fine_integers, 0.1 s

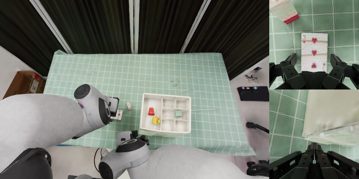R 272 -21 35, 42 -39 -82, 11 -88 47, 1. L 394 163 17, -1 -22 -98, -100 6 0, 75. Camera 218 20 842, 38 3 -93, 10 -100 1
27178,-2139,3471,26162,2869,5359,139,39372,16326,1738,20366,-21640,2250,7478

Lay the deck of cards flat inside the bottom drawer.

27180,-2139,3475,26157,2868,5371,1,39178,16422,1798,20382,-21637,2234,3489
